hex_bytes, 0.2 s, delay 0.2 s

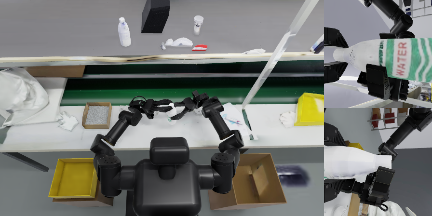R 72 1061 603, -89 20 -40, -41 0 91, 60. L 75 961 609, 88 -42 -21, 23 0 97, 28. Camera 1263, 2 85 52, 100 -2 0

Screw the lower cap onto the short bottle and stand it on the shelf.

81280A8137FF8087DAD1C7FB80480581A8028006DE
